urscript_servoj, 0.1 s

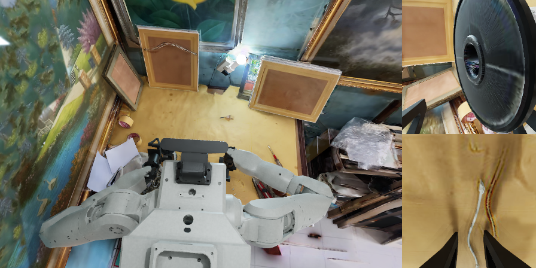R joints -31 -51 70 111 51 25 75, 383 -158 12, 0 -1 -100, 8 100 -1, 28. L joints -17 54 -30 -125 -46 45 5, 444 244 137, 92 0 -38, -38 -1 -92, 89. Camera -123 -29 1325, 49 3 -87, 7 -100 1
servoj([-0.5384, -0.8952, 1.2278, 1.9421, 0.8843, 0.4328, 1.3150]) # right
rq_move(176) # right
servoj([-0.3019, 0.9481, -0.5168, -2.1817, -0.7945, 0.7808, 0.0893]) # left
rq_move(3) # left

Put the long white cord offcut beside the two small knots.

servoj([-0.5352, -0.8951, 1.2275, 1.9424, 0.8915, 0.4309, 1.3068]) # right
rq_move(191) # right
